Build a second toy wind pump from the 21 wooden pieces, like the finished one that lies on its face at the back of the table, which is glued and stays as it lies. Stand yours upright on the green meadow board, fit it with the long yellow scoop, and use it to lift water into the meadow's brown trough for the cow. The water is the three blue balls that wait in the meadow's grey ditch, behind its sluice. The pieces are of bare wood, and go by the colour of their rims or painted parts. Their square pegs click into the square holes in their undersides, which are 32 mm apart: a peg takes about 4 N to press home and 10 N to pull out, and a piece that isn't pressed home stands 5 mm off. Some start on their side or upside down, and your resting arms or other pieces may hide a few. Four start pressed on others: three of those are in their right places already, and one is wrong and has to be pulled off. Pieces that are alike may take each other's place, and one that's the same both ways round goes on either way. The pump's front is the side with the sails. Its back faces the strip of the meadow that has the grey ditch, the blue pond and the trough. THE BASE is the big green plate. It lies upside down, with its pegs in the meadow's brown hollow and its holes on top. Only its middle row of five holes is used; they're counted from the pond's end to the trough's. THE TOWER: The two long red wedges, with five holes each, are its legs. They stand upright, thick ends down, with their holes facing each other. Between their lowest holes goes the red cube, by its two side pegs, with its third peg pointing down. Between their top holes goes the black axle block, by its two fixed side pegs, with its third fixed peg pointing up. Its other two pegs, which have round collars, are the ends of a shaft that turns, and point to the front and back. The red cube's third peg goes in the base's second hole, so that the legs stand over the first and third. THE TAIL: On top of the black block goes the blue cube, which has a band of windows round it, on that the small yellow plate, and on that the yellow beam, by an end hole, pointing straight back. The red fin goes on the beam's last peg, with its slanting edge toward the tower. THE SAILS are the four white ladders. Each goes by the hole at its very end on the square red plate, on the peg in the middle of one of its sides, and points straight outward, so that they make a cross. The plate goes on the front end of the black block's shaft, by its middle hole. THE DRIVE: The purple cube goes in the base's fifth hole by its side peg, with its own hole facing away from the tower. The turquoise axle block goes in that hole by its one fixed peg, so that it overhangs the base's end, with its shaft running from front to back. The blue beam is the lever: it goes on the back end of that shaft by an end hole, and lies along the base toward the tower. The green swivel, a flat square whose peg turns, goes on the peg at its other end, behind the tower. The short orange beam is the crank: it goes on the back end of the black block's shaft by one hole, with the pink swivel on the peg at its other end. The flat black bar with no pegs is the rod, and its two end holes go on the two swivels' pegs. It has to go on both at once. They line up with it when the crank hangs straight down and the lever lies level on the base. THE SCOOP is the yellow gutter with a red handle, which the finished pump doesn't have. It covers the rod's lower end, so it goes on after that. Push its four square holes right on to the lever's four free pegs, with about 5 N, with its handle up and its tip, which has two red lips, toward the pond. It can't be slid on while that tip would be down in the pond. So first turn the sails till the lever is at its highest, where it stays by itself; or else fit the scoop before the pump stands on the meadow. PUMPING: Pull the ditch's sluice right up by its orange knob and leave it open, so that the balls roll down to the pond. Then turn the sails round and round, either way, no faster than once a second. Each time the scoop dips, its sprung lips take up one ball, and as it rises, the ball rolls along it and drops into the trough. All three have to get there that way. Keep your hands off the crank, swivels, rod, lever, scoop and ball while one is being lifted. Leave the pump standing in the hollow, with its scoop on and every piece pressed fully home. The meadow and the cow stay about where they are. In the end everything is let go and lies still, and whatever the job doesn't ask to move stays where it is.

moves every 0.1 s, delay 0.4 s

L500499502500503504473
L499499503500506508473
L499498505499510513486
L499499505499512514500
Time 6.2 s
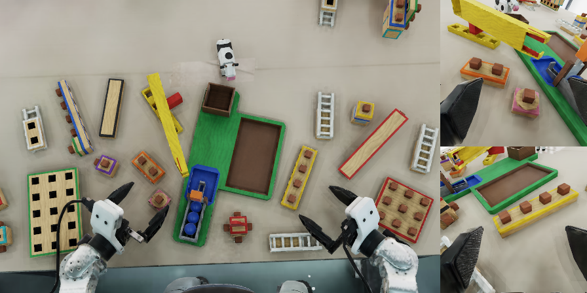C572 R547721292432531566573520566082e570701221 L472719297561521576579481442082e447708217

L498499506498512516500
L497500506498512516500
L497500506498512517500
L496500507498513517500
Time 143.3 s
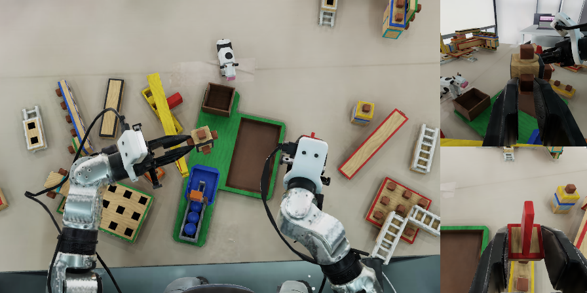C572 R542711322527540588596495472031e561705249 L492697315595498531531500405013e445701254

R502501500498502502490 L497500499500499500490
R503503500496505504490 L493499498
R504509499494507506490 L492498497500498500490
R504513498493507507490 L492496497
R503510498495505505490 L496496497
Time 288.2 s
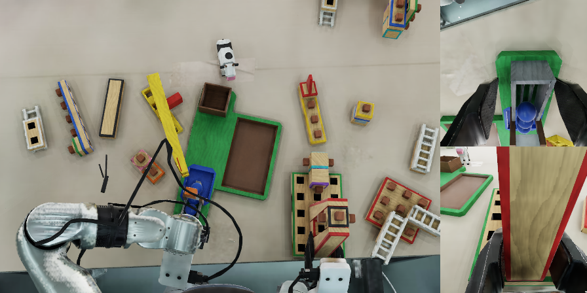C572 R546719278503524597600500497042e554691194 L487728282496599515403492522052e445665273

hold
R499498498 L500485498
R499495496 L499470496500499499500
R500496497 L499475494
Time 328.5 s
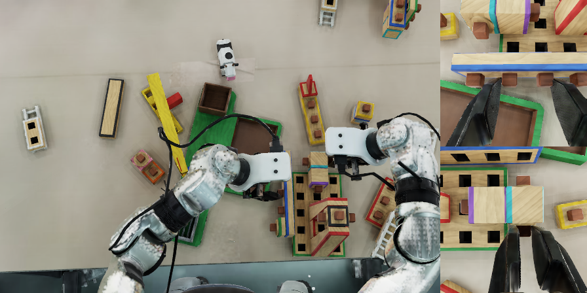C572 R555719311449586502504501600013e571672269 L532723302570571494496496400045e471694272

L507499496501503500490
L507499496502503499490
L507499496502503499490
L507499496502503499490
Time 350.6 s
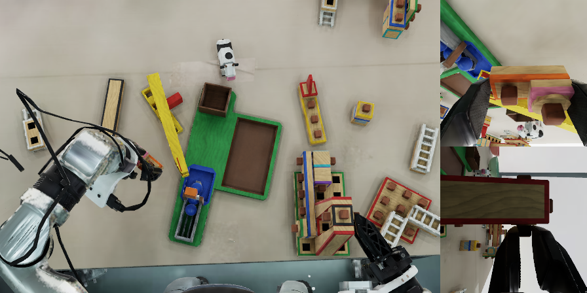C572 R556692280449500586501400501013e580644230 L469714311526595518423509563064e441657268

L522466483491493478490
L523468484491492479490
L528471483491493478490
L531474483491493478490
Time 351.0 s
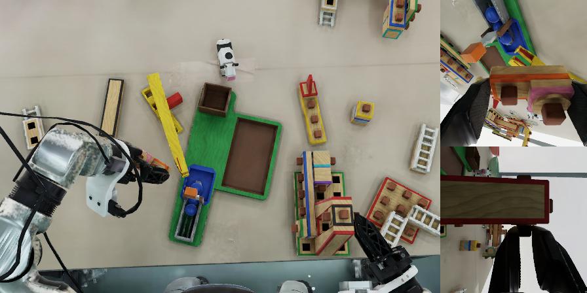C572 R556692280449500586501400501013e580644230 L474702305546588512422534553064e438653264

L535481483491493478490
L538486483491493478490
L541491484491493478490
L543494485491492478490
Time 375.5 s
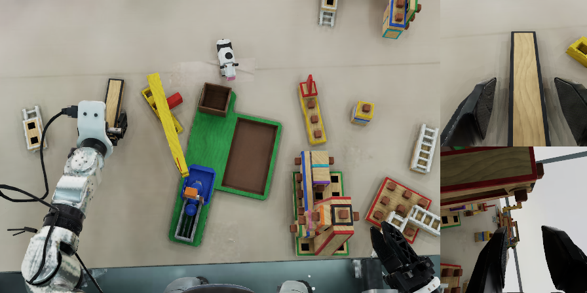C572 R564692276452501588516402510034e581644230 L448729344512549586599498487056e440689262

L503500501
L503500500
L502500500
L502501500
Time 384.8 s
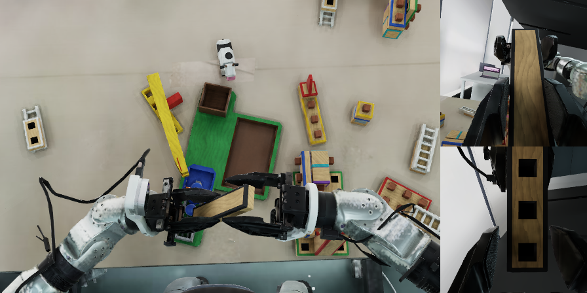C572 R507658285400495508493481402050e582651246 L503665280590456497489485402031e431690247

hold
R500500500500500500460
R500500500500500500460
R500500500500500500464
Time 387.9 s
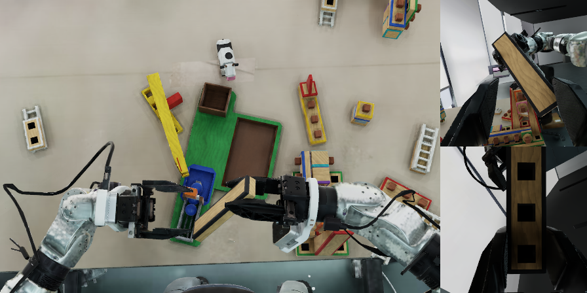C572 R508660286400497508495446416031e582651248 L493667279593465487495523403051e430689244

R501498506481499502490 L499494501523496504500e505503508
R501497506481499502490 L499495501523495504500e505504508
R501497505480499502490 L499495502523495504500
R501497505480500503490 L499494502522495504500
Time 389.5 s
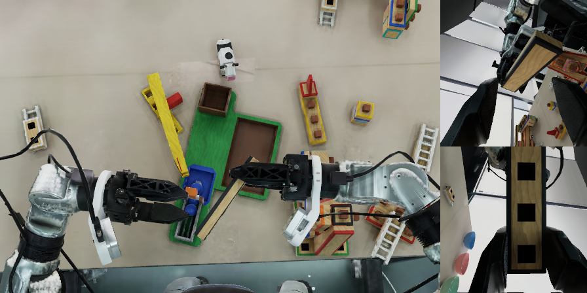C572 R509662291400499506500400491031e579651257 L493660280599502486494596474051e434687255

R500494501495499503490 L507497500506499501500
R499493500497499502490 L505498500503500500500
R499493500 L502499500
R499493499
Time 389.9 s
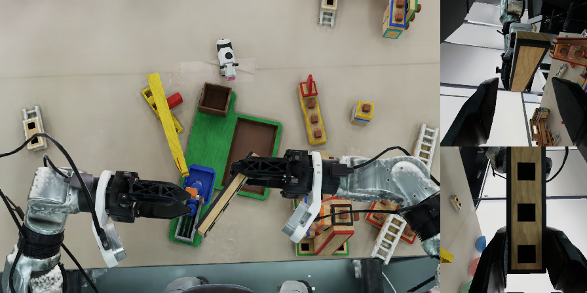C572 R509662292400499506501400504031e578652258 L494659281599507490491599489051e434686257

R499494499
R499494499
R499495499
R499497500
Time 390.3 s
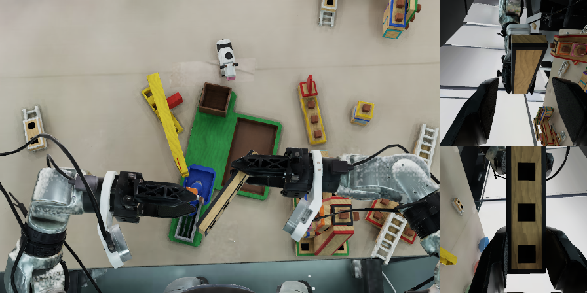C572 R509661292400499506501400508031e578652258 L495659281599508491491599493051e435686258

R500498500
hold
hold
hold
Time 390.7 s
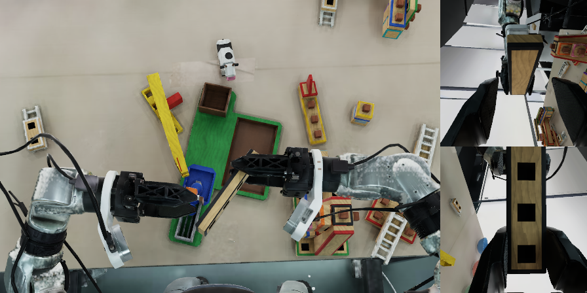C572 R509660292400498506502400508031e578652258 L495658281599509490491599493051e435686258

hold
L509499498500499499500
L516499497
L520502497501499500500
L516502499
L513502499
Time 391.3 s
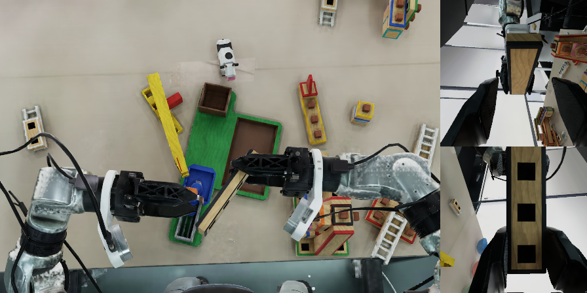C572 R509660292400498505503400508031e577652259 L495658281599507490492599493051e435686258

L512502499
L511503499
L510502499
L509502500
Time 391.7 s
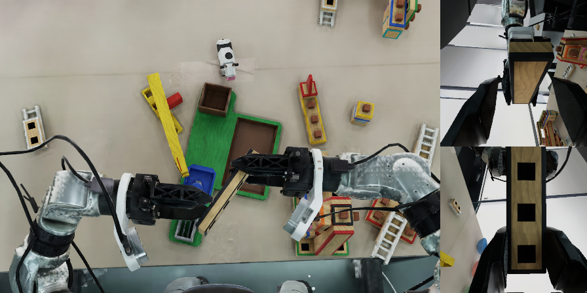C572 R509660292400498505503400508031e578652259 L501657280599506491493600493051e436687259

L510502500
L508502500
L505502500
L503502500
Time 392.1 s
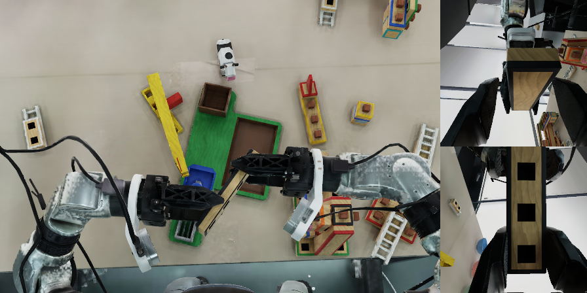C572 R509660292400498505503400508031e578652259 L504658280599506491493600493051e437687260

L502501500
hold
hold
L501501499501499500460
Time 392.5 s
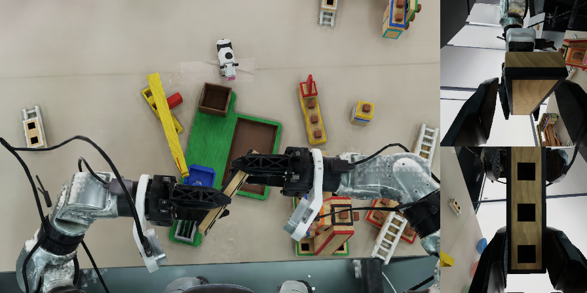C572 R509660292400498505503400508031e578652259 L506658280599506491493600493051e438687261

L501501500501499500460
L500501500501500500464
L500502501500500501469
L499502501500500501469
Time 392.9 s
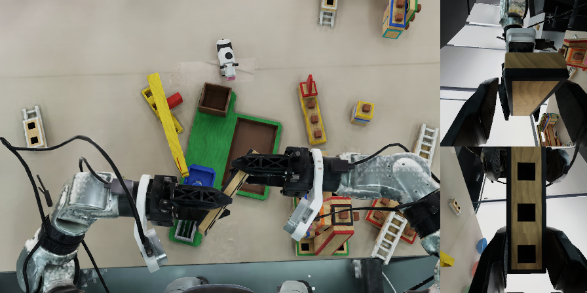C572 R509660292400498505503400508031e578652259 L507658280599506491493600493044e438687261

L500502501500500501469
hold
hold
hold
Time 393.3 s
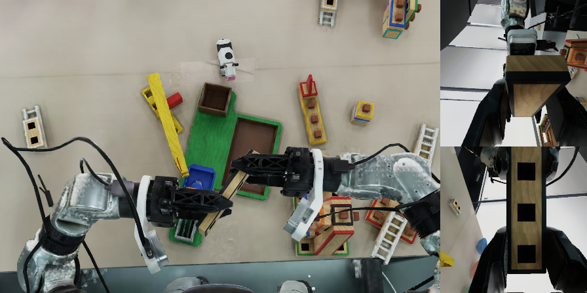C572 R509660292400498505503400508031e578652259 L507657279599506491494600494032e438687262

hold
R500500500500500500525
R500500500500500500525
R499500500500500500520
L499496499
L499496499
L499497500
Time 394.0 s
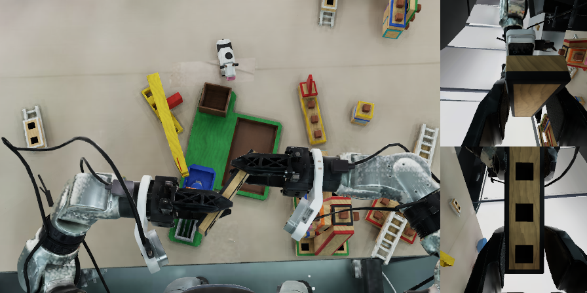C572 R509660292400498505503400508043e578652259 L507658280599508491492600495032e439687262

L499498500
R515500497499501501500
R530500496
R525501497
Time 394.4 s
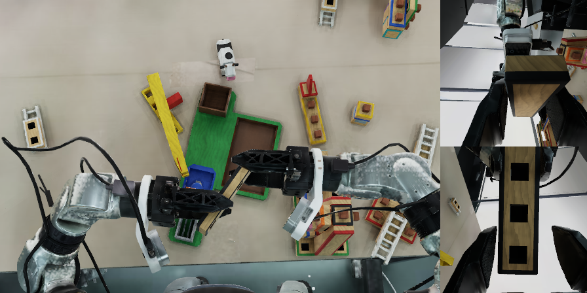C572 R509660292400498506503400508055e578651258 L507659280599508491492600495031e439687262

R526499495496504504500
R531496493492508508500
R526497494492507507500
R521495493491506509500
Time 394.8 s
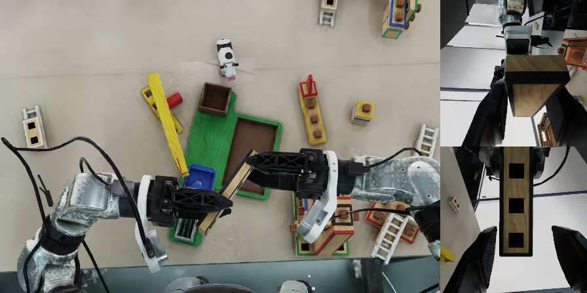C572 R515659292400496507504400508055e579651255 L507658280599507491492600495031e438687262

R521494493490508510500
R519495495491508509500
R514496495491506508500
R514497496492506508500
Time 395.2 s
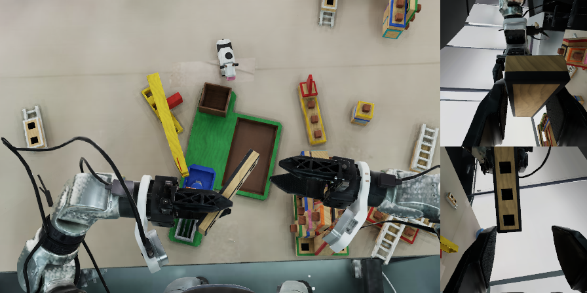C572 R524658289402490515512402513055e582651248 L507658280599507491492600495031e438687262

R514498496492507507500
R511499497493505506500
R508500498494504505500
R508501499494503504500
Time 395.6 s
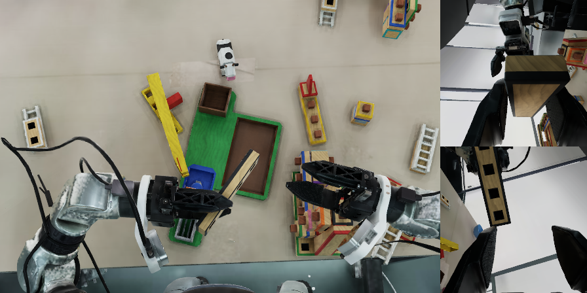C572 R529655287405482525523405520055e583650242 L507658280599507491492600494031e438687262

R508501499494504504500
R509501498494504504500
R509501498494504504500
R506502499495503503500
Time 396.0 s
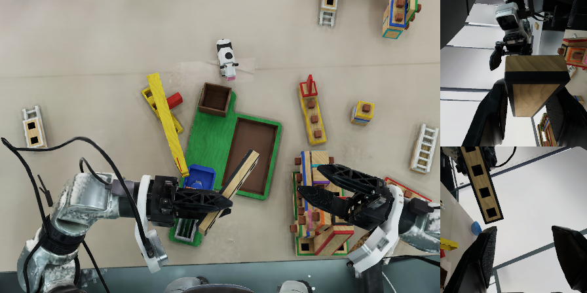C572 R533653286408477532531408524055e583650237 L507658280599507491492600494031e438687262

R504502500497502502500
R502504500
R502504501
R502505501
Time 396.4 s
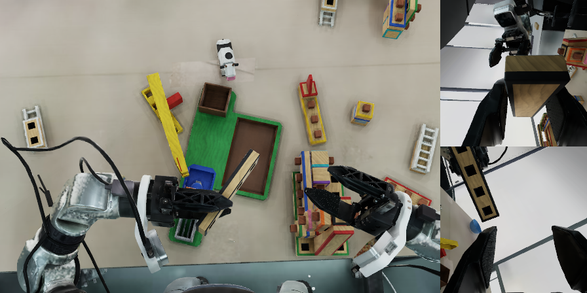C572 R535652285410475536535410526055e583649235 L507658280599507491492600494031e438687262

R502505501
R501504500
R501503500
R500502500
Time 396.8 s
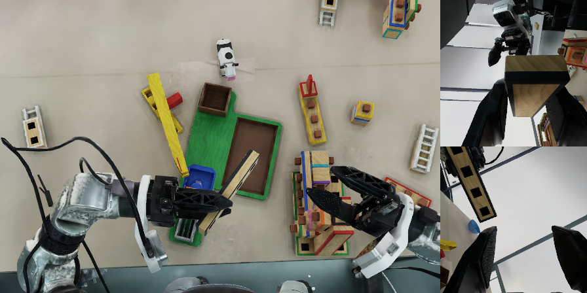C572 R535652285411474537538411527055e583649234 L507658280599507491492600494031e438687262

hold
hold
hold
R501496503499501505500
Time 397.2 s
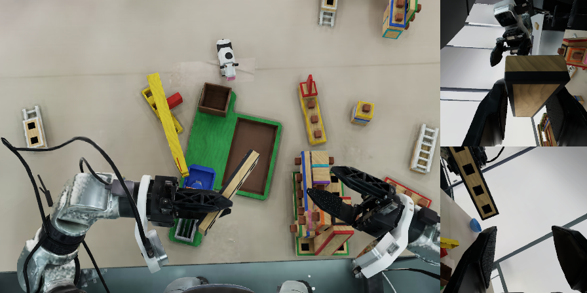C572 R536653285411475538537412528055e583649234 L507658280599507491492600494031e438687262

R503493506499503511500
R504488509498505517500
R505486510498506519500
R505487510497506520500
R507486511497506522500
R508487511497507523500
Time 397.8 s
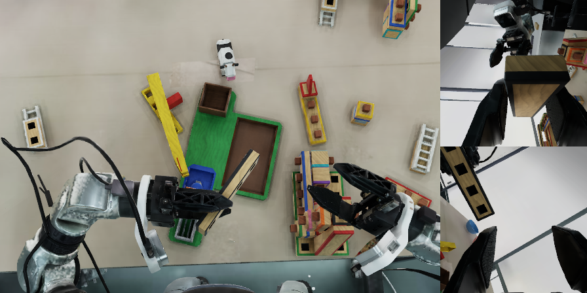C572 R536651286414468540545415528055e583649235 L507658280599507491492600494031e438687262

R509488511497507523500
R510491510496508522500
R511494509496507521500
R512497507495507521500
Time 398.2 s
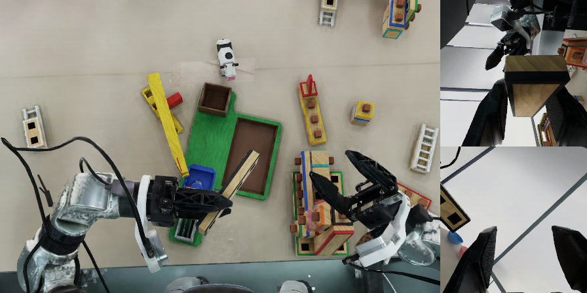C572 R537647289427450547566430527055e583650237 L507658280599507491492600494031e438687262

R512499506494507521500
R512502503493507521500
R512504502493507521500
R512506500493506520500
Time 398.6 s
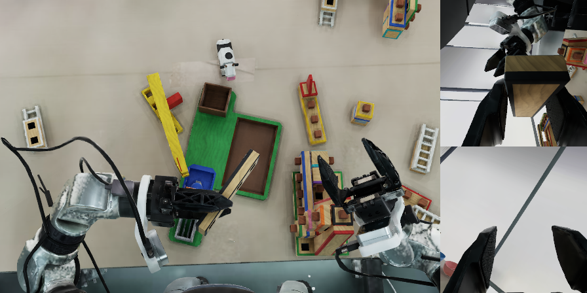C572 R539644292445437555583449524055e583651240 L507658280599507491492600494031e438687262

R511508497493506520500
R511510494492505520500
R510511492492504520500
R506513488492502520500
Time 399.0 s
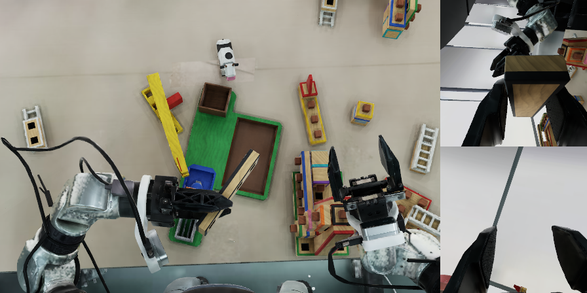C572 R543644294472430566596478518055e583652242 L507658280599507491492600494031e438687262

R503514484492500520500
R497510474497497516500
R491499466505494511500
R489493467509493506500
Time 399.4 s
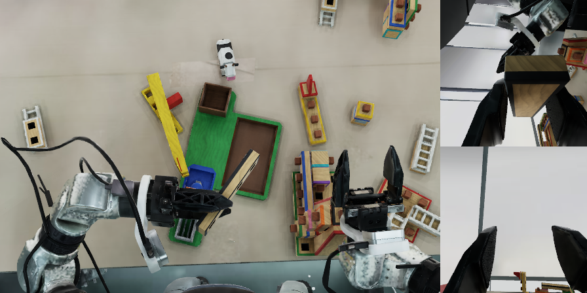C572 R547646294492433574599501512055e584654244 L507658280599507491492600494031e438687262

R494500470505497503500
R500512473499500502500
R505519475495503502500
R500522478492501500500
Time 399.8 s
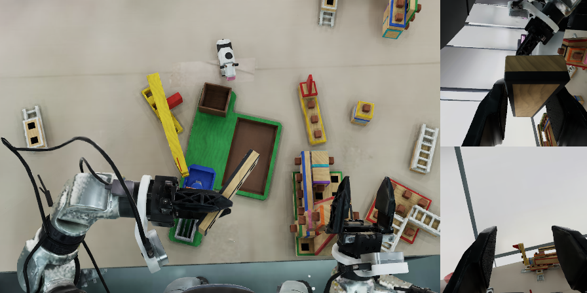C572 R549657286508447585597525507055e586663238 L507658280599507491492600494031e438687262

R496528481488500498500
R495522488490499498500e497506479
R494526491488498495500e496506478
R493531492487497492500
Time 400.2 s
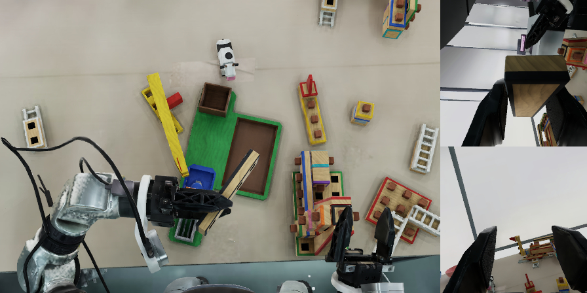C572 R551664277512453588596528502055e586668229 L507658280599507491492600494031e438687262

R493527494489497493500
R494530493488497493500
R494535492486497491500
R495532492488497492500e495503484
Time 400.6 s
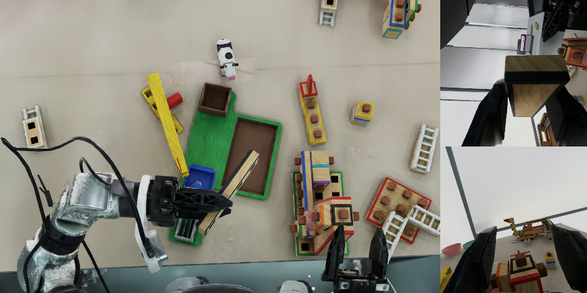C572 R550673273510466593597523498055e585670222 L507658280599507491492600494031e438687262

R496530492488497494500e494503483
R498526493489498495500
R496522494491497495500
R497518493492498497500
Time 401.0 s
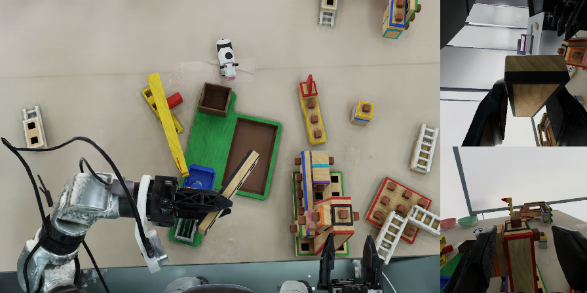C572 R549684272505479598599512498055e585671219 L507658280599507491492600494031e438687262

R497516496494498498500
R497514498495499499500
R497513499496499500500
R497512499495499500500
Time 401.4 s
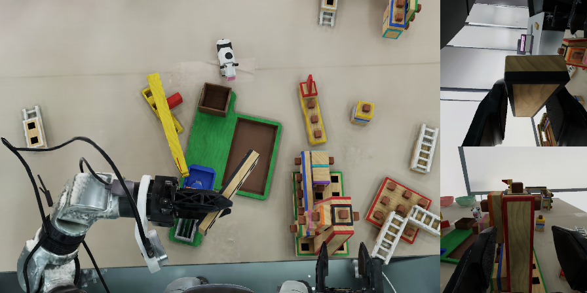C572 R549693270502489599600504499055e583672215 L507658280599507491492600494031e438687262

R497510499496499500500
R497510499496499501500
R497510499496499501500
R497508498497499501500
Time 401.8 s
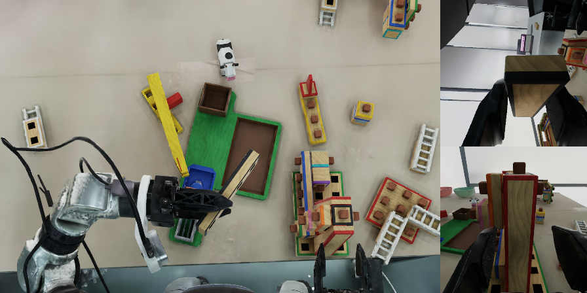C572 R549697270501493600600501499055e583674215 L507658280599507491492600494031e438687262

R497504497
R496502497
R496501497
R496501497
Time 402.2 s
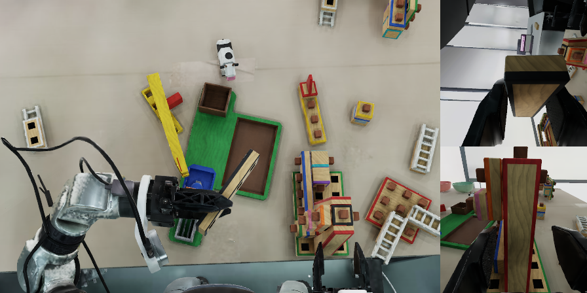C572 R549700271501496600600500499055e583675215 L507658280599507491492600494031e438687262

R496501498
R497500498
R498499499
hold
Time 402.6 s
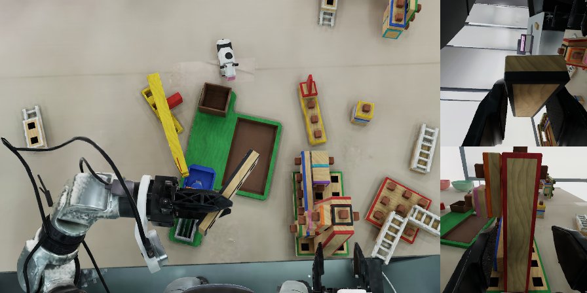C572 R549701271501497600600500499055e583676215 L507658280599507491492600494031e438687262

hold
hold
hold
R499508506
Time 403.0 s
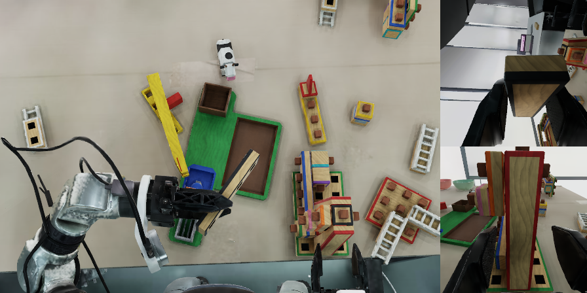C572 R548701270500497600600501500055e583676215 L507658280599507491492600494031e438687262

R499514512
R501519514498500500500
R502516509
R503513508
R502510508
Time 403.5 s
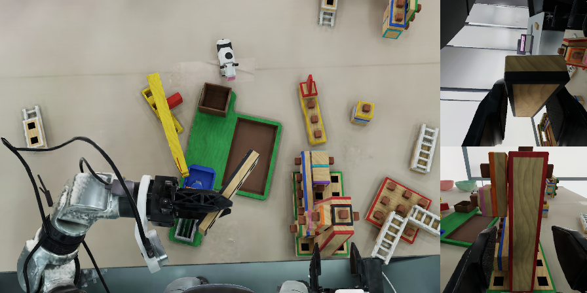C572 R547701272499496600600501501055e583677215 L507658280599507491492600494031e438687262

R502509508
R502508507
R502508507
R502508507
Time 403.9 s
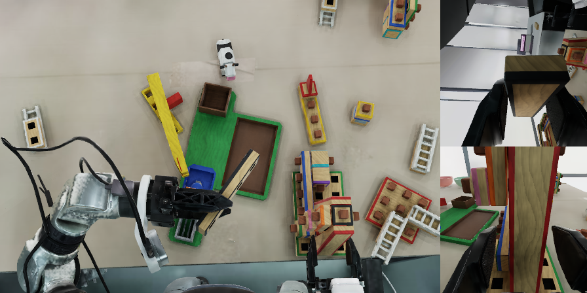C572 R547706275498498600600501502055e582681217 L507658280599507491492600494031e438687262

R502507507
R502505504
R502503503
R502501502
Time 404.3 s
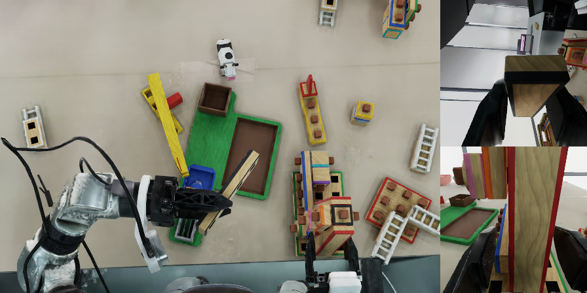C572 R547708277498498600600501502055e581683218 L507658280599507491492600494031e438687262

R502501502
R502500502
R502500502
R501500501
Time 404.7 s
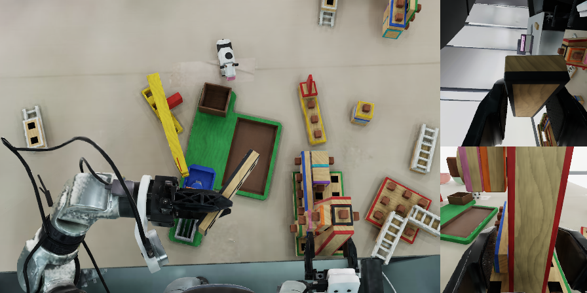C572 R547710278499499600600501501055e581685218 L507658280599507491492600494031e438687262

R501500501500500500460
R501500501500500500460
R501499501501500500460
R500499500501500500469
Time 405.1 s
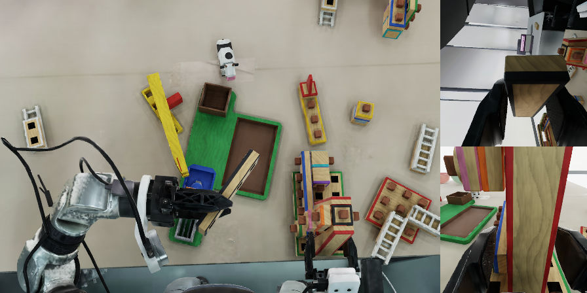C572 R547710279499499600600501501055e581685218 L507658280599507491492600494031e438687262

R500499500500500500469
R500500500500500500469
hold
hold
